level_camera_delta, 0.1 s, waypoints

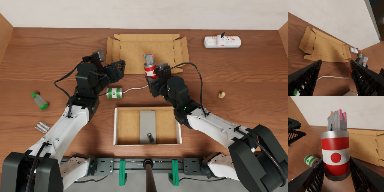R 45 633 311, -51 38 77, 86 15 49, 52. L -105 593 340, 42 38 82, 77 -63 -10, 73. Camera 790, 1 95 32, 100 -1 0

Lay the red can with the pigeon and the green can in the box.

R524517486489523490488 L491501494487476494501
